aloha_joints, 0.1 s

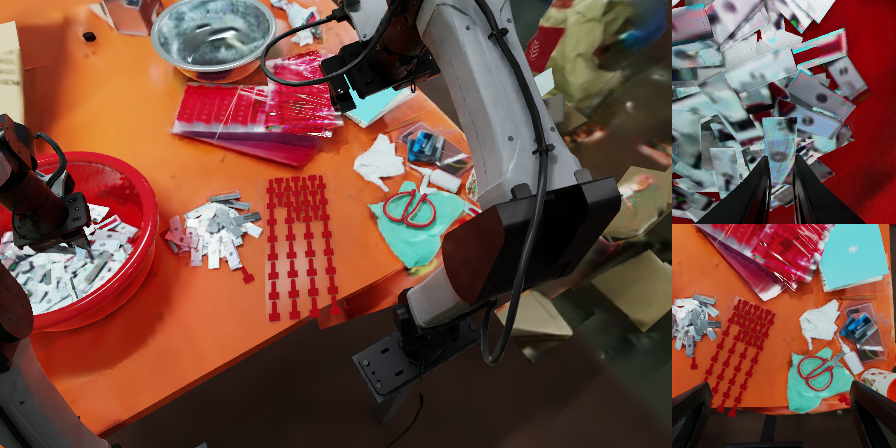R joints -13 78 98 -84 -5 -12, 279 -279 304, 46 -2 -89, -1 -100 1, 98. L joints -5 120 100 -67 0 1, 413 193 76, 4 -1 -100, -10 -100 1, 19. Camera -117 -1 706, 47 -27 -84, -49 -87 1
[-0.084, 2.103, 1.747, -1.174, 0.005, 0.012, 0.20, -0.231, 1.360, 1.715, -1.458, -0.090, -0.206, 1.00]

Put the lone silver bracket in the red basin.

[-0.088, 2.112, 1.699, -1.075, 0.006, 0.043, 0.00, -0.231, 1.360, 1.715, -1.458, -0.090, -0.206, 1.00]
